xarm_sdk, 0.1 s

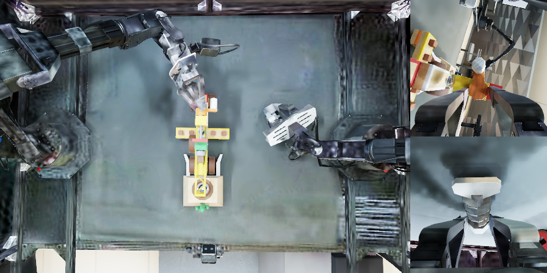R 109 -190 25, 55 34 -76, -52 85 1, 25. L 94 25 164, -87 -47 -14, -2 -26 97, 25. Camera -1 1 700, 4 2 -100, 1 -100 -2
right.set_servo_cartesian([108.7, -190.2, 25.1, 179.3, 40.3, -149.2])
right.set_gripper_position(353)
left.set_servo_cartesian([94.0, 25.0, 163.8, 98.5, 12.5, -59.7])
left.set_gripper_position(346)

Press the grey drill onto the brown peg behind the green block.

right.set_servo_cartesian([104.9, -172.0, 60.7, 175.9, 41.7, -152.7])
right.set_gripper_position(0)
left.set_servo_cartesian([93.9, 25.1, 163.9, 98.4, 12.6, -59.7])
left.set_gripper_position(0)
